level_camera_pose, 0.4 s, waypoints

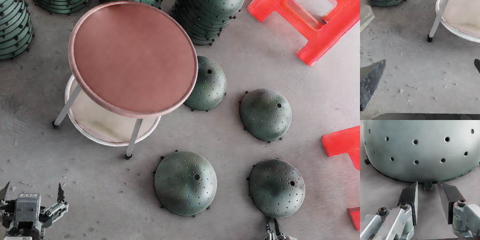R 696 1017 82, 21 47 86, 97 -1 -23, 26. L -58 813 133, -2 59 81, 100 -2 3, 101. Camera 1028, 31 88 36, 94 -33 0
R674754270521547586597499477026 L485703283498559581600498503101

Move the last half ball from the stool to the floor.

R673747267521547586597499477035
